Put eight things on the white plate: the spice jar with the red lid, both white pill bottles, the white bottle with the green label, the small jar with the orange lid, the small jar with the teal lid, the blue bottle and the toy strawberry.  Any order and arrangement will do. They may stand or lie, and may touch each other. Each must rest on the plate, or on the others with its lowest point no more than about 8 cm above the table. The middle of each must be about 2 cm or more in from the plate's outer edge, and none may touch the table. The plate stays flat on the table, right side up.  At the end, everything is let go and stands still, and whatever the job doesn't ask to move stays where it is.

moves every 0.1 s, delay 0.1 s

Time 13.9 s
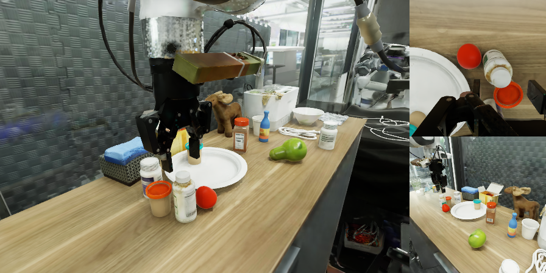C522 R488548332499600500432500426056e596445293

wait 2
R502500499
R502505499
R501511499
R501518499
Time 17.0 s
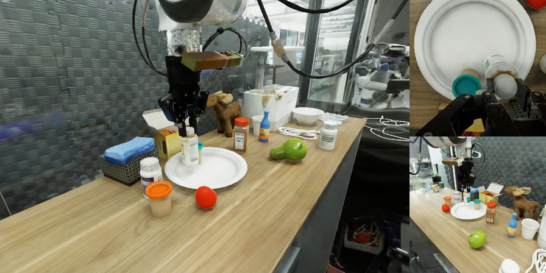C522 R488549372502600501430502428027e586455308

R489509509499497502490
R491507507500497502490
R492504505500497502490
R493502504500497502490
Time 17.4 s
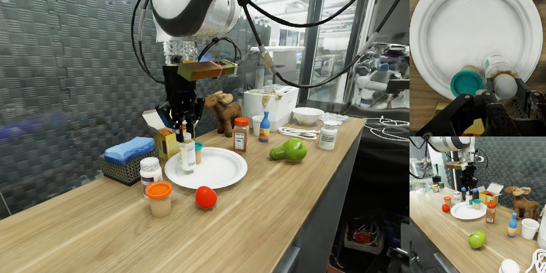C522 R486553374502600500431501428027e583458310

R494500504500497502490
R495499503500497502490
R496499503500497502490
R496499502500497502490
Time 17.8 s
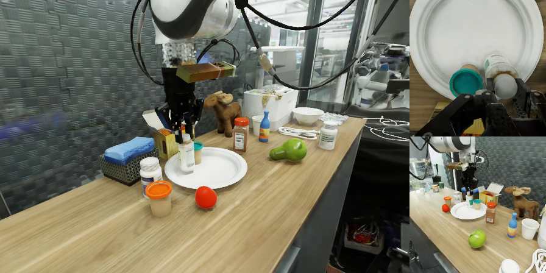C522 R486553374502600500431501428027e583459311

R496499502500497502490
R496499502
R497500501
R497500500
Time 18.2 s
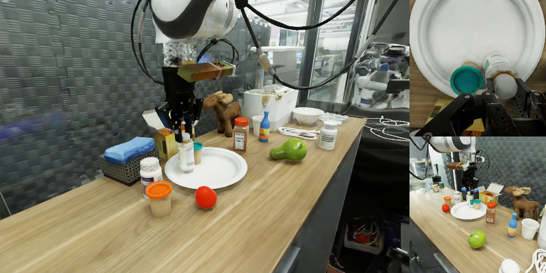C522 R485553375501600500432501426027e583459311

R498500499
R498500498
R499500498
hold
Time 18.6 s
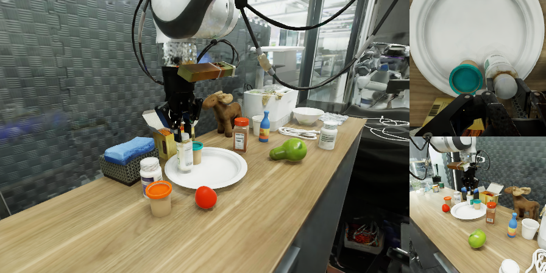C522 R485553375500600500433500426027e583459311

hold
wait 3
R499504501
R497509501
R497510501
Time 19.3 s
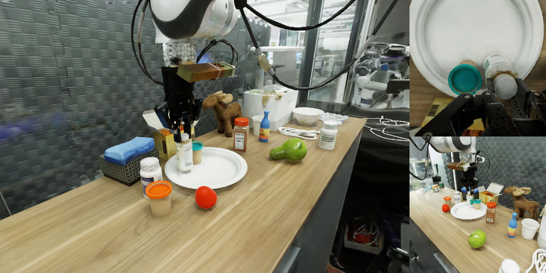C522 R485553375500600500433500426027e582459311

R497510501
R498506501500501500515
R498503501500501500515
R500498501500501500515
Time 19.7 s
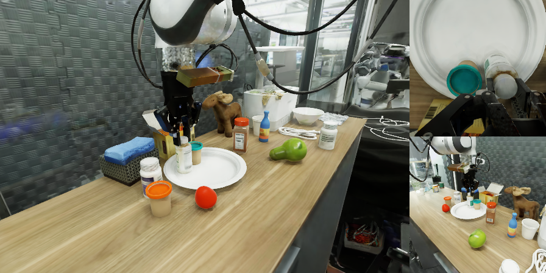C522 R484555375500600500433500426030e582460311

R501493500500501500508
R501483494
R502474487
R501472467500500499539
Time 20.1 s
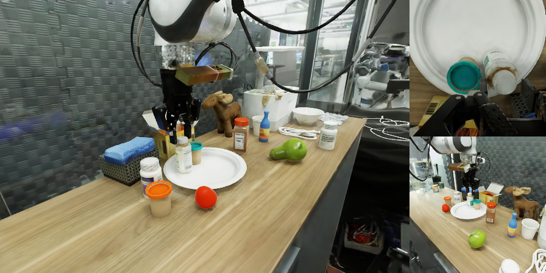C522 R483554376499600500433500426041e582460311

R501473449499501498539
R499487429499501497537
R499501416499502497528
R502517418499502497521
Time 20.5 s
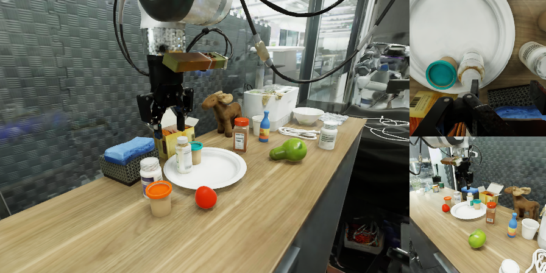C522 R478547363498600501434499425064e582457306

R503527427499502497512
R505529446
R507527460
R508519475
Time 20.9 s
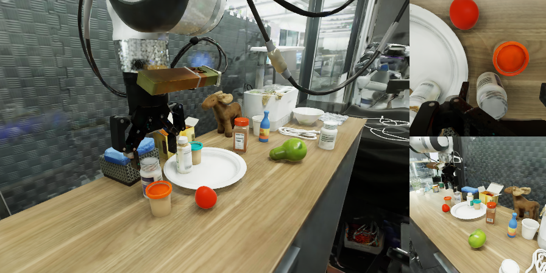C522 R474554342500600499434499425080e582455300

R508512484
R508506492
R508502495
R508501496
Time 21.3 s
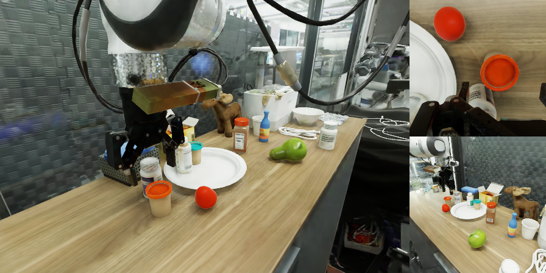C522 R474558337500600498433499425080e581455299

R508501496
R509501496
R509501496
R508500497
R507498498
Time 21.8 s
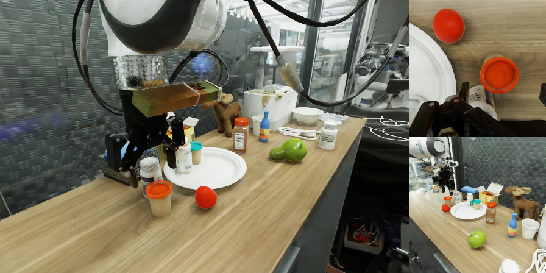C522 R474559337500600499433499426080e582455299

R506497500
R504497502
R502499502
hold
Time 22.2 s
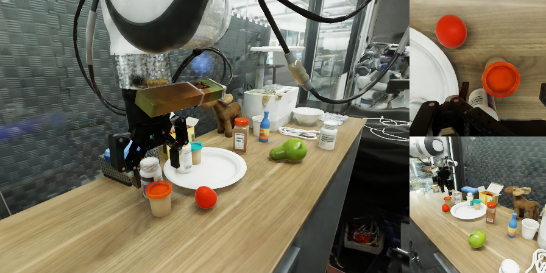C522 R476558336501600500432500426080e583454298

hold
R498501500
R498501500
R498501500
R498501501
R498501501
R498501501
R498501501
R498501501
R498507501
R497514501
R497522501
R497528501
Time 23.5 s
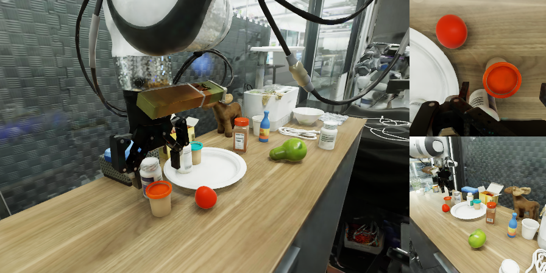C522 R476560336500600500432500426080e583454299

R498526500500500500460
R500521500501500500460
R501512500501500500460
R501505500501500500460
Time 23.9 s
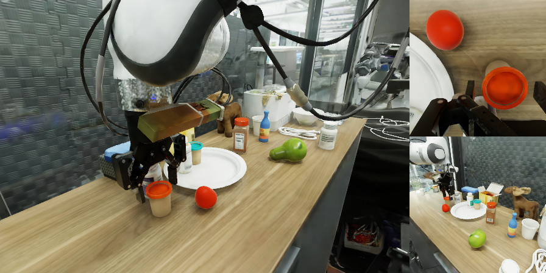C522 R475567337500600500433500426064e580456300

R502500500500501500460
R503499499500501500460
R504494498500501500460
R506489497500501500460
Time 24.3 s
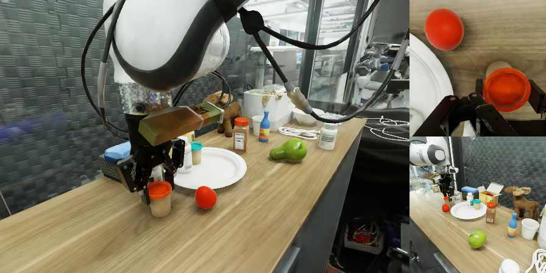C522 R475568337500600500433500426051e580456300

R511477501500499500460
R517465504500497500490
R530457519500493499490
R543454531499489498490
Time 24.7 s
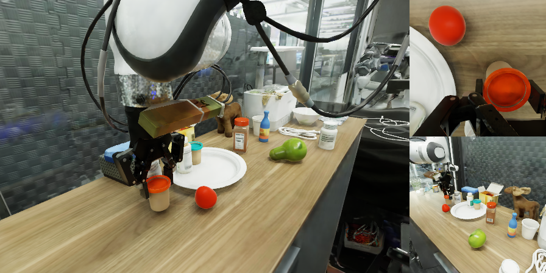C522 R475563338499600501434500425051e582455300

R553461547499485498490
R558469556498482498490
R556486556498482498490
R551499552497482498490
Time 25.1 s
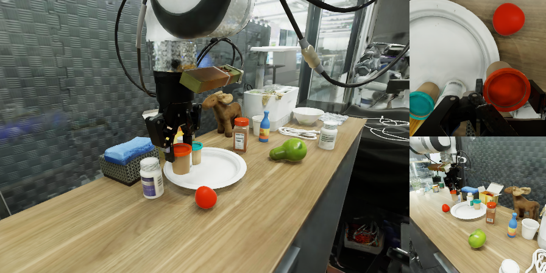C522 R487553355499600503445501417051e590450301

R539512540497485498490
R528519530497488499490
R514521519497491500490
R503523514498493501490
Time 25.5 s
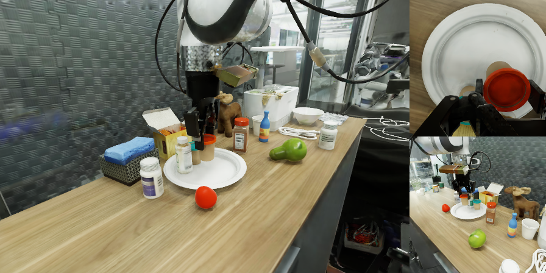C522 R500556370501600502457502410050e593450305

R496520508498495501490
R493517506498497501490
R492511505498498502490
R491507505
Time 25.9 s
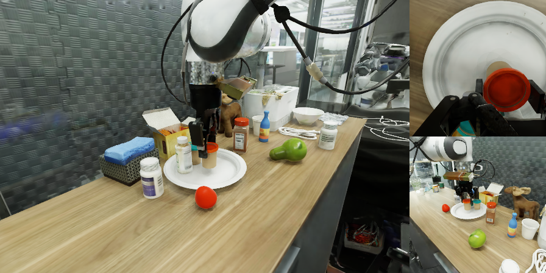C522 R500563372502600501460502408050e591452308

R492503505
R492501504
R493500503
R494499503
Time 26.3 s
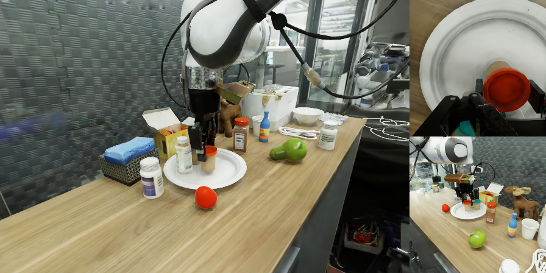C522 R500565372501600501461502408050e590453308

R494498503
R494498503
R494498503
R495498503
R497499502
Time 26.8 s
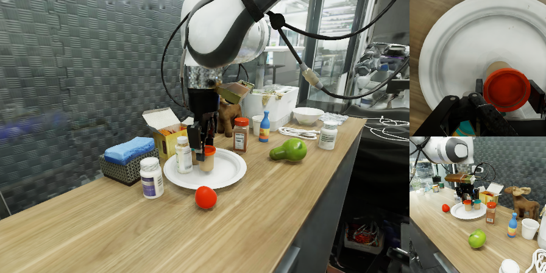C522 R499564373500600500461500408050e590453309

hold
hold
R501500498
R501500497
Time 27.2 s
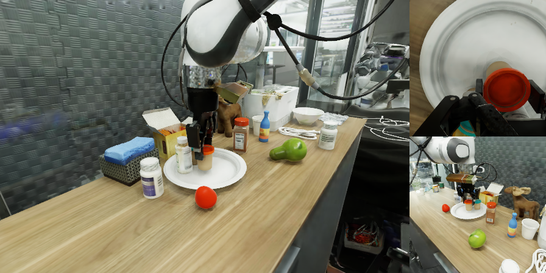C522 R498564374499600500462499408050e589454309

R501499498
R502499498
R502499499
R502499499
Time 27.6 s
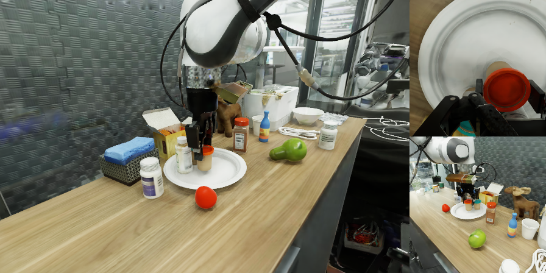C522 R498564373499600500462500408050e589454309

R502499499
R502499499
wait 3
R499503500
R498507501
R497509501
R497510502
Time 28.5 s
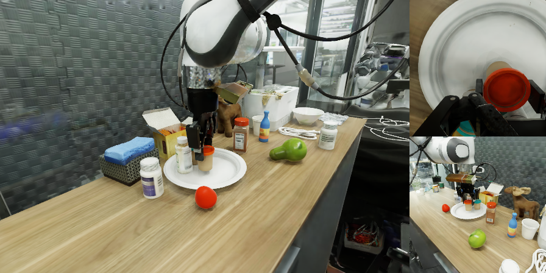C522 R498565373500600500462500408050e589454309

R496509502501500500515
R496507503501500500515
R496501502501501500515
R497495502501501500509
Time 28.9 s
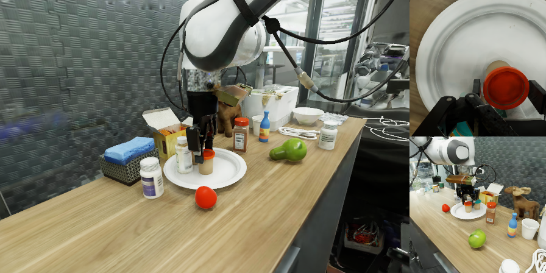C522 R498566373501600499462499408060e588454309

R500484496501507500500
R503475490501512500500
R505469473501524500511
R507466459500533500511
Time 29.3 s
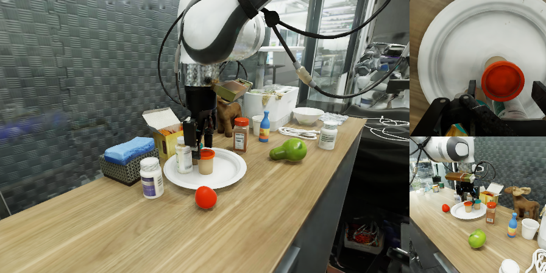C522 R497562372500600500455500410066e589453308

R508476445500540500509
R511489437500545500500
R513504436501544499500
R514514438501543499500
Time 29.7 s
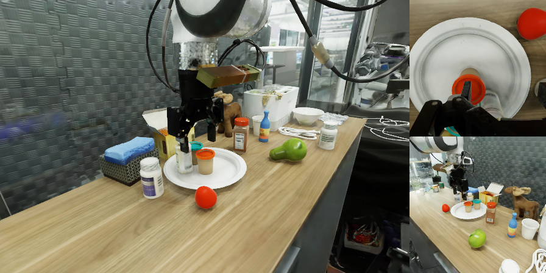C522 R495554358500600499425500434076e593449301

R512518449502534500500
R510518460502527502500
R509513475502518502500
R509509485502512502500
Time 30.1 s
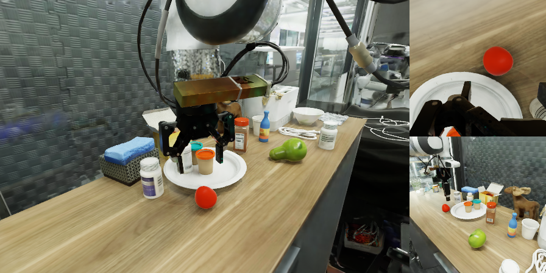C522 R497558341503600498407502462076e595446295

R507505493502507503500
R506503497502505503500
R505503498502503503500
R504503498502502503500
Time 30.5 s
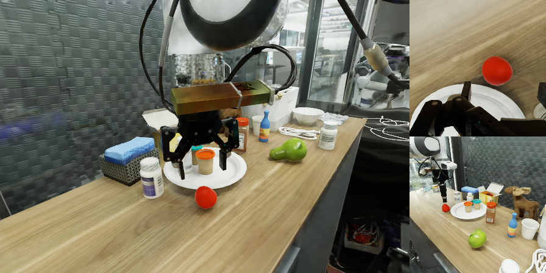C522 R498559339503600498405502468076e596445294

R504503498502502503500
R504503498502502502500
R504502498
R503501499
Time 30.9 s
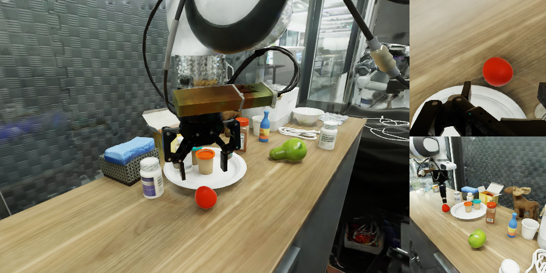C522 R498559339501600499405501470076e597445294

hold
hold
hold
hold
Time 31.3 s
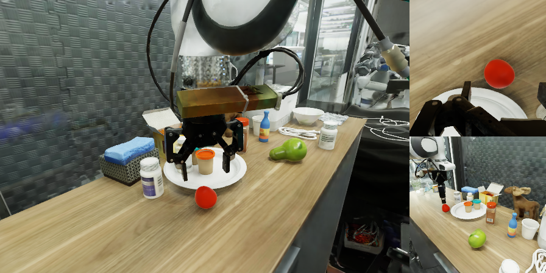C522 R499559338500600499404500471076e598444293

R499500502
hold
hold
hold
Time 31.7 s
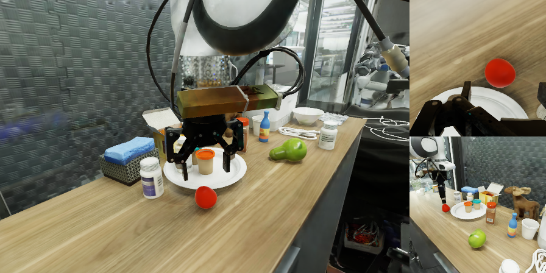C522 R499559339500600500405500470076e598444293

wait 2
R498507500
R498514500
R497525500
R497534501
R497538501
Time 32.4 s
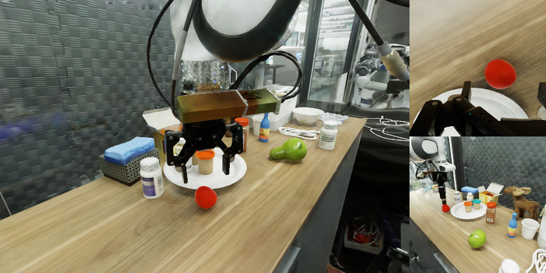C522 R499562339500600500405500470076e597445294

R497538501
R498531501500500500460
R498523501500500500460
R499514500500500501460
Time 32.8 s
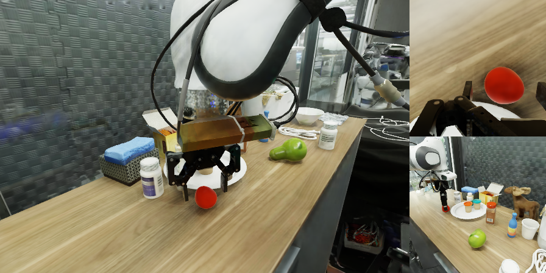C522 R498572339501600500405501470069e592447296

R499508500500500501460
R501504500500500500460
R502502499500500500460
R502497497500500500460
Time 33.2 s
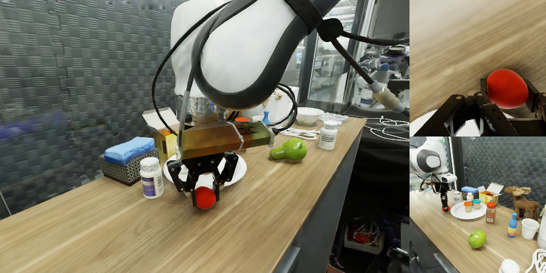C522 R498573339500600500405500470041e591448296

R503491495500501500460
R503478496500502500460
R503467497500504500490
R506463510499506499490
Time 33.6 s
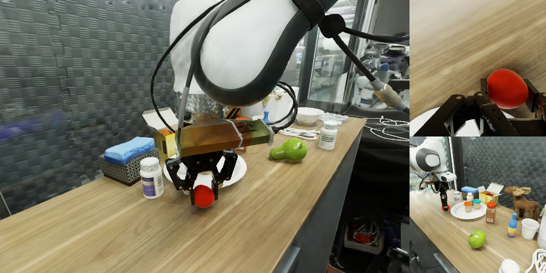C522 R497571339499600501404499471041e592447296

R508463523499508498490
R509476539499510498490
R509490550498511498490
R508507546498510498490
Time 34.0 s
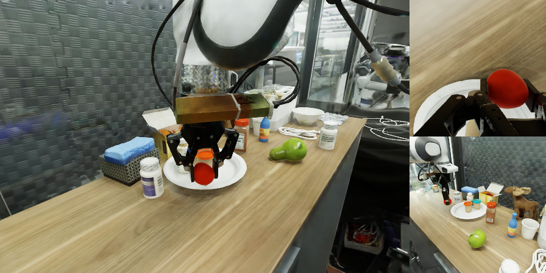C522 R498562345498600502402499478041e596446295

R505519538497508497490
R501525524497505498490
R497526515497503498490
R495521509497502499490
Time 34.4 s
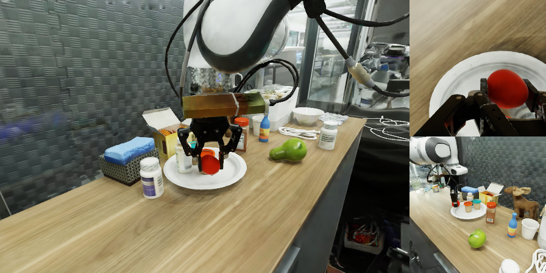C522 R502565356500600502401500486041e594447298

R494517507
R494512506
R495509505
R495506505
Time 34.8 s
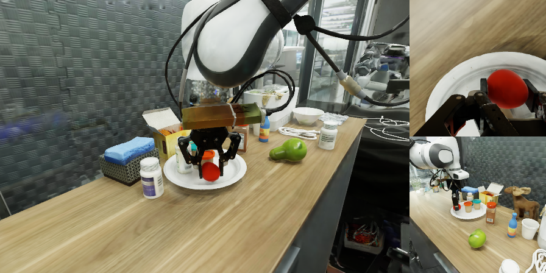C522 R502570357502600502401502486041e591449300

R495504505
R495503505
R495503505
R496503504
R496503504
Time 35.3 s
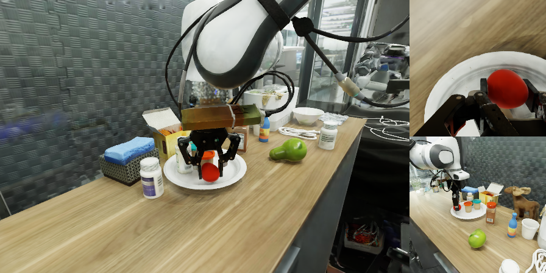C522 R501570357501600501401501487041e591450300

R497503503
R498502501
hold
hold
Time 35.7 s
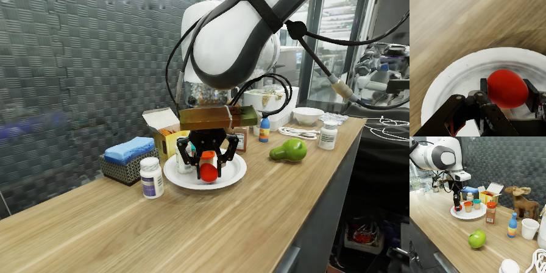C522 R500571358501600500401501488041e590450301

hold
hold
hold
hold
